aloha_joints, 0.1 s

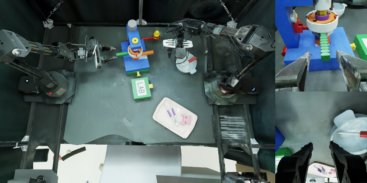R joints -39 5 22 15 72 -132, 160 -187 87, -30 2 -95, -3 -100 -2, 33. L joints 41 -6 68 37 -52 -16, 153 138 129, 19 -95 -25, -98 -20 -1, 41. Camera -300 20 983, 27 -1 -96, 1 -100 1
[0.723, -0.100, 1.184, 0.643, -0.910, -0.271, 0.63, -0.682, 0.089, 0.390, 0.268, 1.253, -2.312, 0.52]

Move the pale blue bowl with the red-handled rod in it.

[0.723, -0.100, 1.184, 0.643, -0.910, -0.271, 0.62, -0.715, 0.096, 0.392, 0.281, 1.298, -2.386, 0.51]
